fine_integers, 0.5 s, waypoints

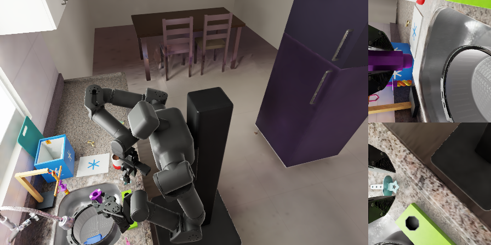R 212 -58 68, 9 -10 -99, 70 71 0, 40. L 371 54 124, 50 -73 -46, 82 57 0, 33. Camera 96 690 1164, -19 -70 -69, -96 26 0
21171,-5794,6800,11459,27916,-802,3967,37094,5354,12423,9795,18582,-5931,3287

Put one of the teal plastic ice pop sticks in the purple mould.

21947,-6564,2072,11396,27898,-790,4002,37090,5346,12428,9802,18569,-5953,0
